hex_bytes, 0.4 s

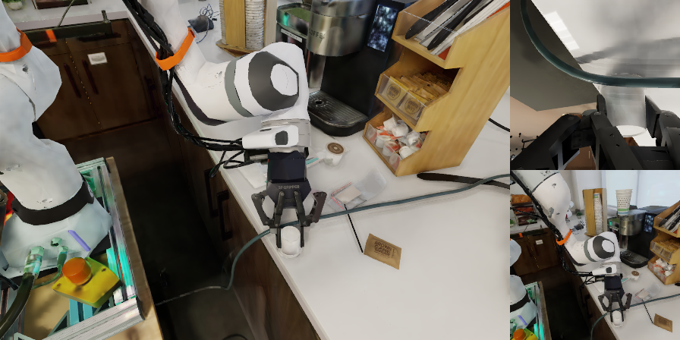R 64 458 310, 5 78 -63, 100 0 8, 37. Camera 483, 0 67 74, 100 0 0

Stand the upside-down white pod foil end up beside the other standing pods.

6E57DE5F27E187F7D5FFF
